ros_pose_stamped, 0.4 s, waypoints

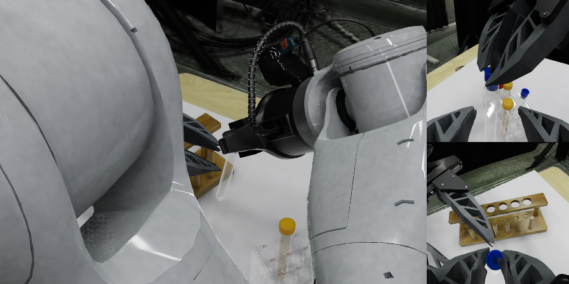R 350 -141 231, 23 69 -69, 89 -44 -14, 15. L 332 -111 209, 42 -81 -41, -88 -48 5, 37. Camera -148 -386 752, 63 36 -69, 49 -87 0
right_pose: {position: {x: 0.3502, y: -0.1413, z: 0.2313}, orientation: {x: -0.796, y: -0.460, z: -0.296, w: 0.260}}
right_gripper: {position: 0.0149}
left_pose: {position: {x: 0.3319, y: -0.1106, z: 0.2087}, orientation: {x: 0.728, y: -0.418, z: 0.456, w: 0.295}}
left_gripper: {position: 0.0367}

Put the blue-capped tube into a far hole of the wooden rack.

right_pose: {position: {x: 0.3500, y: -0.1411, z: 0.2313}, orientation: {x: -0.795, y: -0.460, z: -0.296, w: 0.260}}
right_gripper: {position: 0.0000}
left_pose: {position: {x: 0.3420, y: -0.1331, z: 0.2047}, orientation: {x: 0.728, y: -0.417, z: 0.455, w: 0.298}}
left_gripper: {position: 0.0000}
